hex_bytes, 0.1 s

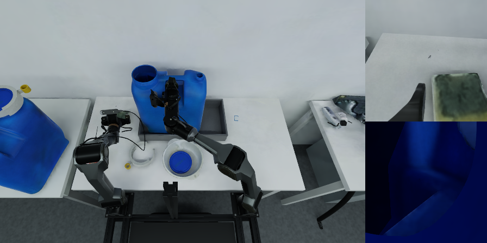R -35 630 583, -2 2 100, 0 -100 2, 16. L -345 908 572, -14 47 87, 99 4 14, 93. Camera 996, 2 86 51, 100 -2 0

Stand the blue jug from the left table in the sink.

800800800800800800FF48008008007FB7F48000F5
